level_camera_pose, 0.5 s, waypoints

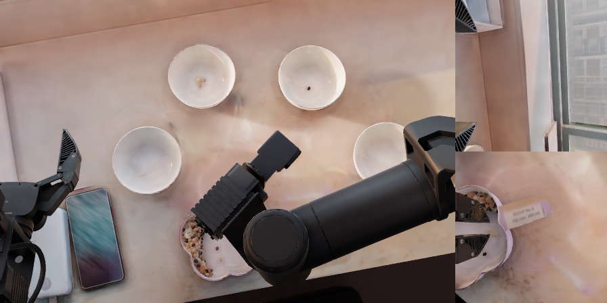R 10 958 95, 0 100 0, 73 0 -68, 17. L -286 786 219, -3 31 95, 100 1 3, 108. Camera 998, 0 98 22, 100 0 0
R502740274500600500573500432017 L429697305497531595600501503108

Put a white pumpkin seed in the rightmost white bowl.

R503746273500600500572500431018 L429697305497531595600502503108
